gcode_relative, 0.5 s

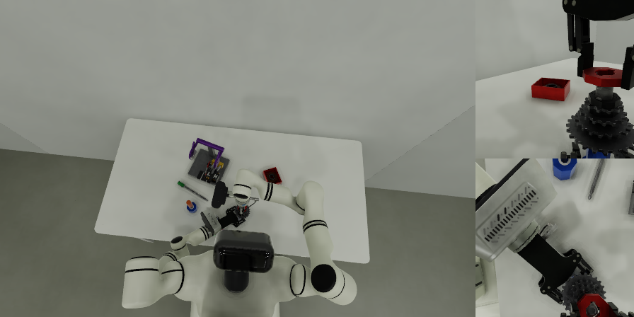R 271 -18 126, 0 -1 -100, 98 -18 0, 38. L 269 -17 24, 53 -77 -35, -82 -57 0, 43. Camera 19 3 1282, 38 0 -92, 3 -100 1

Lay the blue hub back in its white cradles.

T1 G91 G1 X-0.1 Y-0.5 Z-11.0 A0.0 B0.0 C0.0 S0.0
